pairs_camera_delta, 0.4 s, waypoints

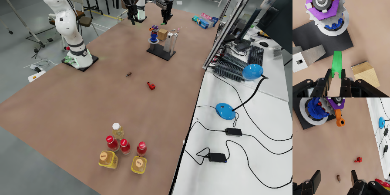R -91 -620 990, 32 89 31, 46 14 -87, 64. L 177 -705 1131, -7 57 82, -56 -70 44, 22. Camera 767, 6 -56 -83

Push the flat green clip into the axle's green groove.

R: position x=+21 y=-27 z=+31 rotation rx=-10.7 ry=-11.0 rz=-5.9 grip=+1 | L: position x=-39 y=+6 z=-53 rotation rx=+0.5 ry=+5.2 rz=+6.1 grip=-22
